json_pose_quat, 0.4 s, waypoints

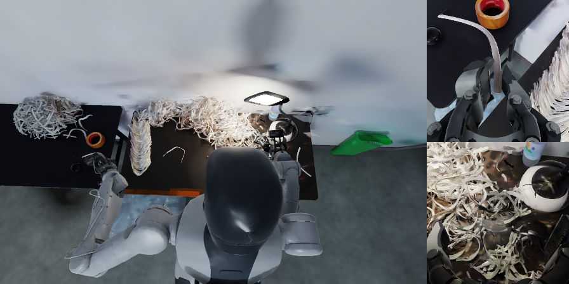R 456 -252 214, 81 9 -58, 12 -99 1, 121. L 328 665 160, 65 58 -50, 67 -74 1, 9. Camera 26 42 1253, 37 2 -93, 4 -100 -1
{"right": {"position": [0.456, -0.252, 0.214], "rotation": [0.023, -0.886, -0.058, -0.460], "gripper": 0.121}, "left": {"position": [0.328, 0.665, 0.160], "rotation": [0.177, -0.807, -0.312, -0.469], "gripper": 0.009}}

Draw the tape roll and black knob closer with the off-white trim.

{"left": {"position": [0.342, 0.690, 0.168], "rotation": [0.191, -0.798, -0.334, -0.464], "gripper": 0.000}}
